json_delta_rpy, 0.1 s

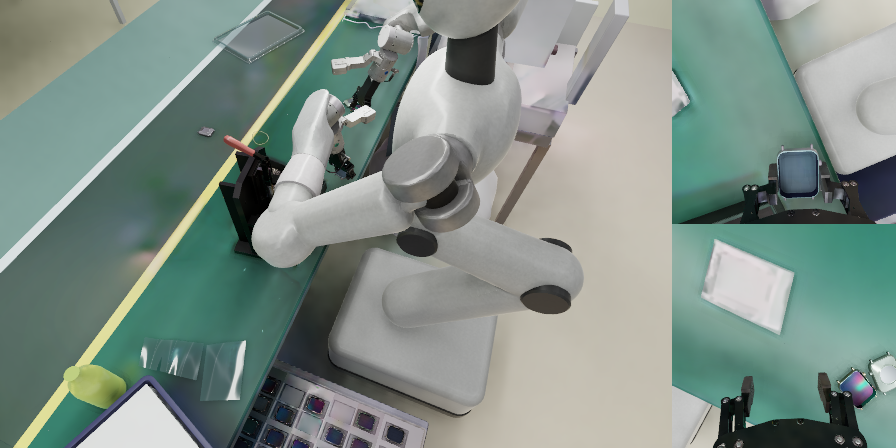R 303 -355 414, 37 15 -92, 50 -86 6, 61. L 260 -110 389, -10 -26 -96, -92 38 -1, 38. Camera 1 640 1249, 20 -54 -82, -94 -35 0

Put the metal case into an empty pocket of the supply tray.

{"right": {"position": {"x": 1.5, "y": -9.3, "z": 0.4}, "rotation": {"roll": 0.5, "pitch": -0.1, "yaw": -6.6}, "grip": 0.88}, "left": {"position": {"x": -8.0, "y": 29.7, "z": -2.6}, "rotation": {"roll": -3.0, "pitch": 1.2, "yaw": 3.6}, "grip": 0.38}}
